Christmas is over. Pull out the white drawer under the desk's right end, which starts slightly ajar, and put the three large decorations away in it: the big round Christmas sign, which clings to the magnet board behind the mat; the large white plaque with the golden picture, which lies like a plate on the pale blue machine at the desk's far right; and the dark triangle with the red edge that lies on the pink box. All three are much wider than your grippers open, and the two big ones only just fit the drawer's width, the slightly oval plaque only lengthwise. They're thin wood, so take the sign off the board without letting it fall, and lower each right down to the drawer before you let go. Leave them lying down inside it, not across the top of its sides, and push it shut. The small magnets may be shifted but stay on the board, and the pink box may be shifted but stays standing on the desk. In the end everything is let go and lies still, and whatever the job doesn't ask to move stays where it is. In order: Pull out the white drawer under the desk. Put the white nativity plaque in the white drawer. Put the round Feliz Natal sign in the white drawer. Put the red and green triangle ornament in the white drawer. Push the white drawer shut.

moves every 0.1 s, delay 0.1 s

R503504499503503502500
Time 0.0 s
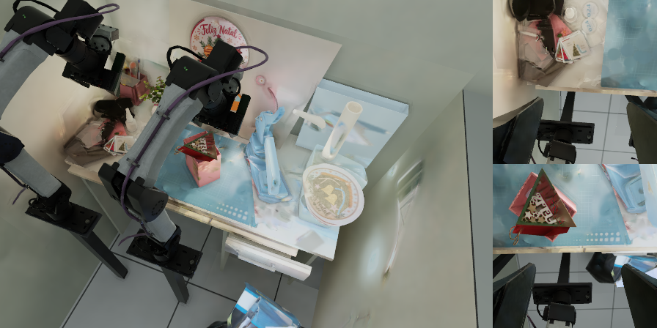C557 R499663382518588544593499464087 L420663413515587546595501469087

R506508499506506503500
R513522486508513506491
R519529473511521508491
R521536462511526510486
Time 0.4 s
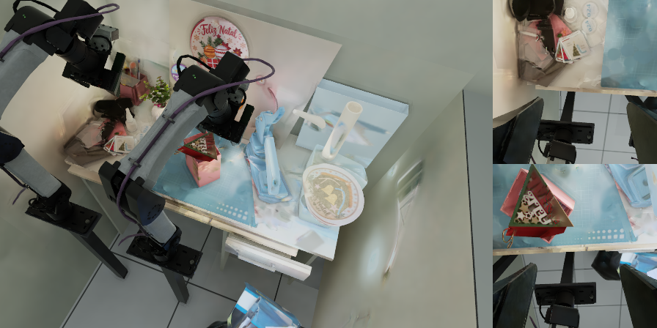C557 R502670379516589542590504457082 L420663413515587546595501469087

R522539461512527510492
R522543463512526511487
R522545463512526511492
R523545464512526510487
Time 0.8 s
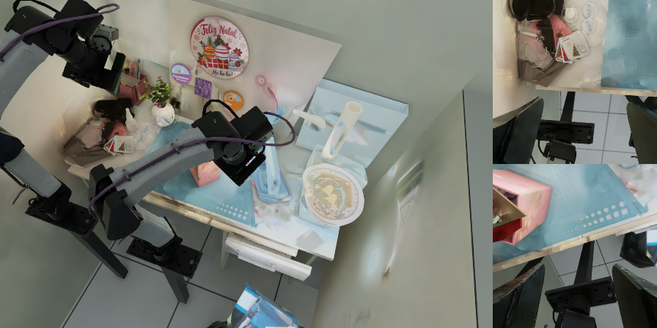C557 R510687362517590539569517430066 L420663413515587546595501469087

R523544464512526509491
R524544462511526508487
R526545460510527508492
R527550459509527510487
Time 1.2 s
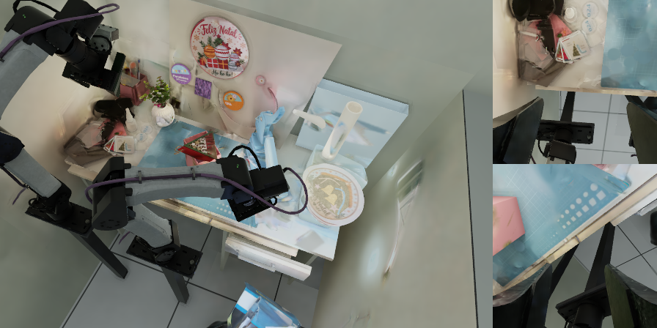C557 R517704346518590539539529413051 L420663413515587546595501469087

R527553458509527511491
R526554458509527511487
R526554459508528510492
R525557464508526509490
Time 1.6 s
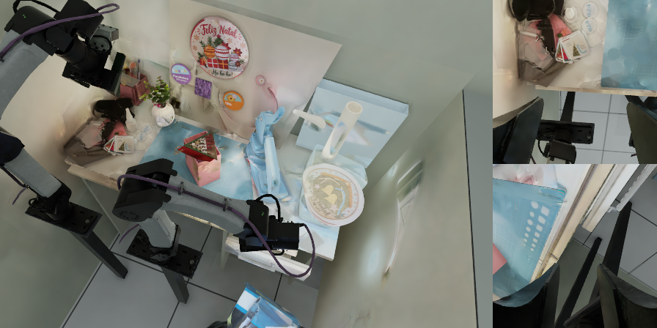C557 R524723330517591537505537407036 L420663413515587546595501469087

R524560468507524508494
R522560476506519506494
R521559482506516505500
R513544491505511505500
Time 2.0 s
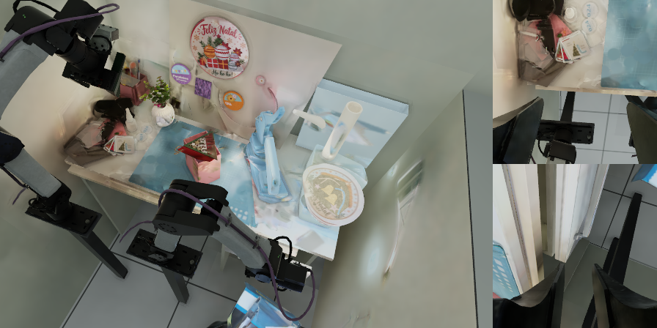C557 R531743319515592537479539410027 L420663413515587546595501469087

R505531497505508505500
R505512500504505503500
R505503501504503501500
R504499501504503501500
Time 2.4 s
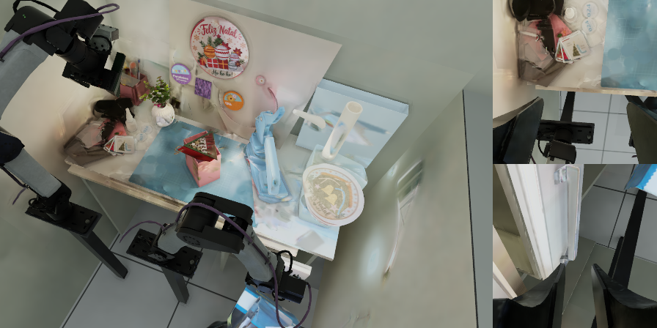C557 R532754317513592537472540413026 L420663413515587546595501469087

R503498502504503501500
R502498502504502501500
R501498503504502501500
R500499503503502502500
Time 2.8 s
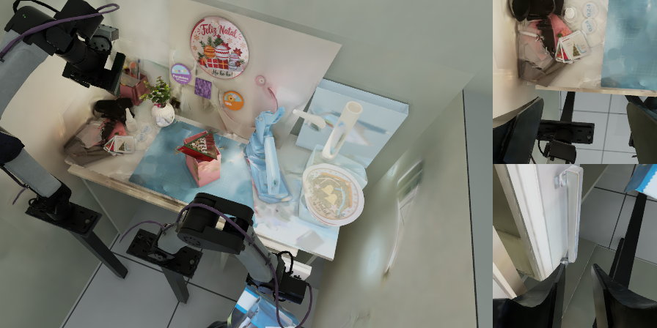C557 R533754317514592538472540413026 L420663413515587546595501469087

R498499503503502502500
R498499502502501502500
R497499502
R496499501
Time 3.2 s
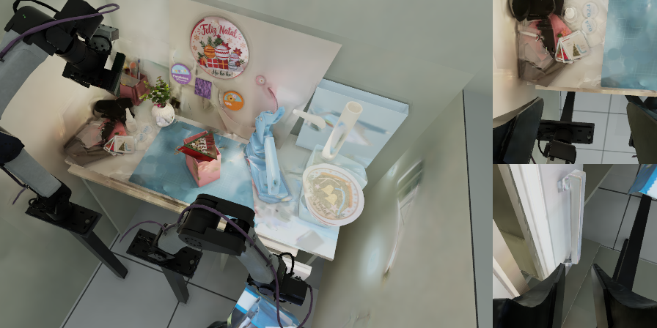C557 R534753317515591539470542414026 L420663413515587546595501469087

R496500501
R497500501
R498500500
hold
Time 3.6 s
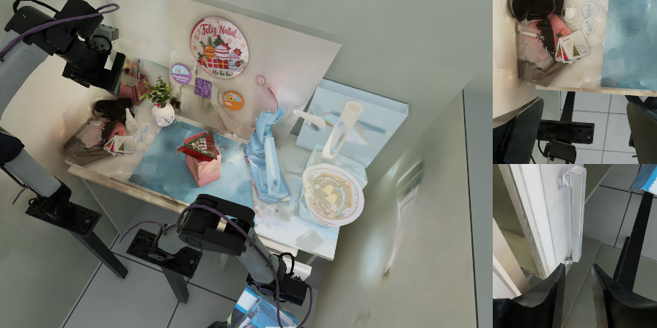C557 R533753317514591540469542415026 L420663413515587546595501469087

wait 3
R506507501499500498500
R513514501498501496500
R515527507498501496500
R517537511498501495500
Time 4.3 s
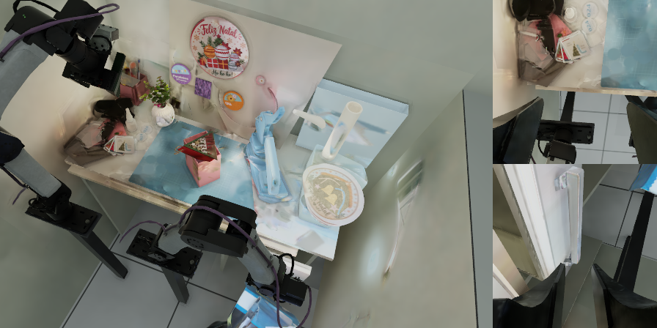C557 R534755318513591540468542415026 L420663413515587546595501469087

R510535515499499498500
R502528516500498500500
R501516510
R502508505
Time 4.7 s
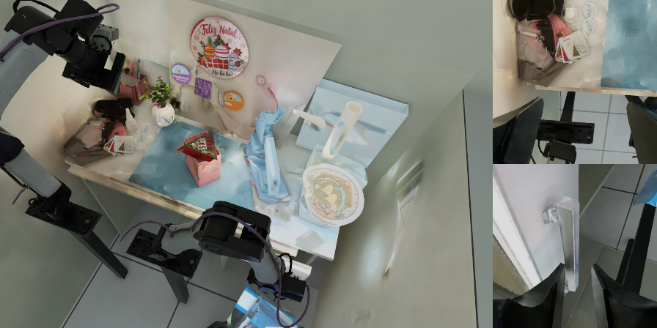C557 R535765321512591541468542415026 L420663413515587546595501469087

R502504504499499497474
R501504504499499498474
R499505501497499499487
R499506499496499499487
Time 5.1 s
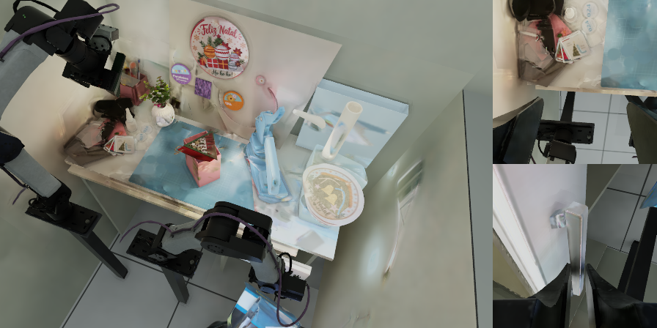C557 R536765322513589543468545417014 L420663413515587546595501469087

R499506499496499499487
R492506492496498500490
R486505485497496501490
R477505467497496502490
R468504450497496503490
R461504436497497504490
R459503431497497505490
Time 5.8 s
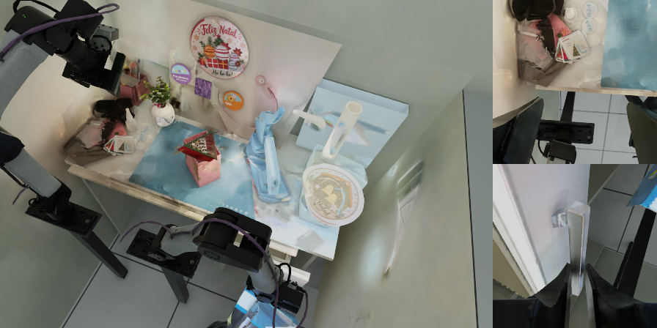C557 R533765315514588545470547417014 L420663413515587546595501469087

R460503432497496505490
R460502433497496505490
R461502434497496505490
R461502433497496505490
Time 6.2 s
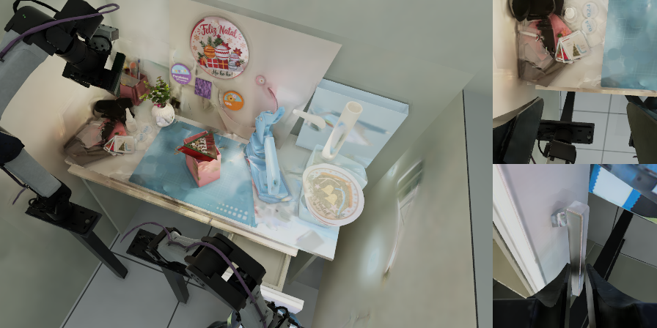C557 R525765294515588545469548418014 L420663413515587546595501469087

R462502434497496504490
R464502434496496504490
R468503440496496503490
R472504445495496503490
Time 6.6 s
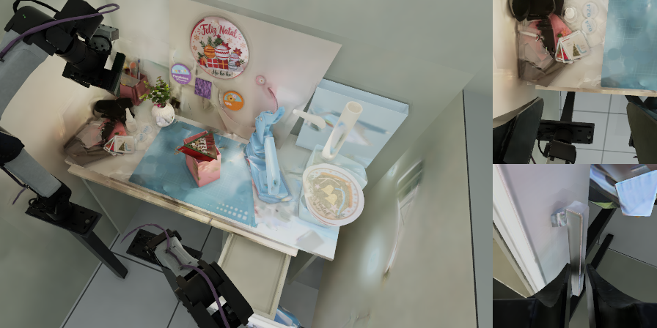C557 R518765274515587546469549418014 L420663413515587546595501469087

R477504455495497502490
R482505461494497502490
R486506468494498502490
R490506472493499502490
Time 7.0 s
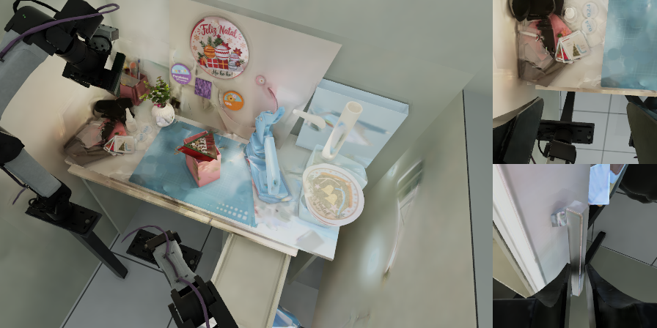C557 R514765263516587546469549418014 L420663413515587546595501469087

R492506478493499502490
R493506481493499502490
R495507482492499502490
R497507483492500501490
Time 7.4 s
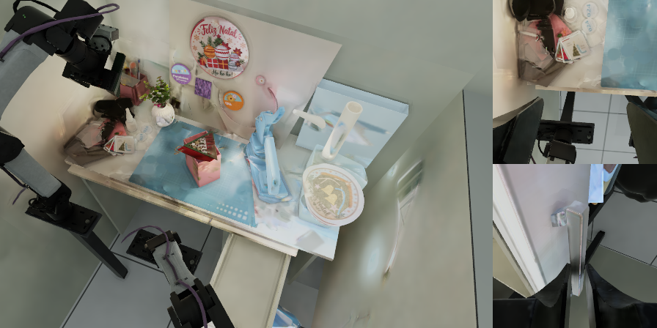C557 R514765261515587546469549418014 L420663413515587546595501469087

R499507489492500501514
R501507494492500501500
R501507497492499502508
R499503504495499502500
R499499501495498502500
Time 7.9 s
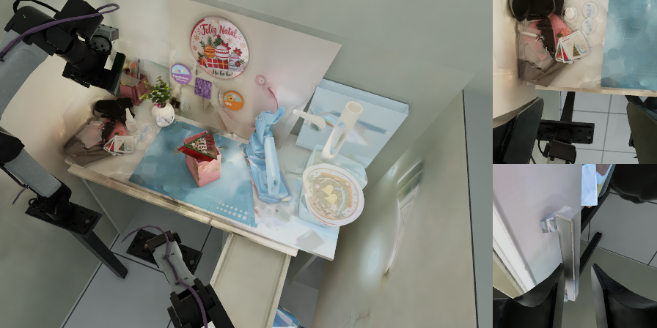C557 R513767261516588544468547417025 L420663413515587546595501469087

R500498498495498501500
R498486497497497502500
R495477498499497503500
R496461494501500502500
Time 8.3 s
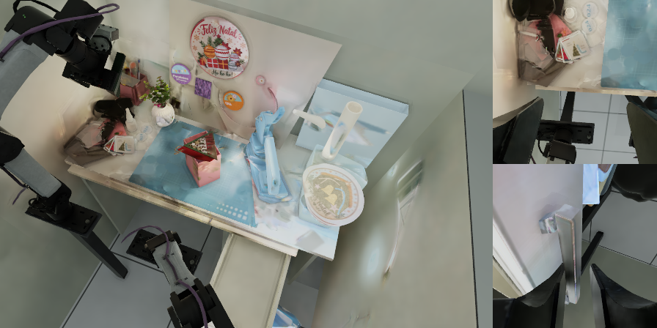C557 R512768262515588545468547418023 L420663413515587546595501469087

R498445490501502500500
R513439496503508494500
R524440508507515489500
R536445527514520484504
